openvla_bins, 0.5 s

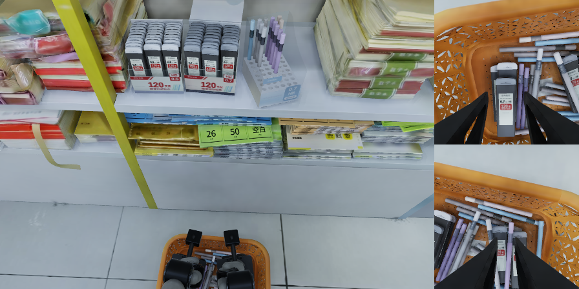R 48 373 938, -5 17 98, 99 -11 7, 21. L -81 387 939, 7 32 95, 98 18 -13, 44. Base. Camera 1078, 0 -56 -83

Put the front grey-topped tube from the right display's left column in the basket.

128 127 128 128 129 128 62 128 127 128 129 128 128 128 128 128 128
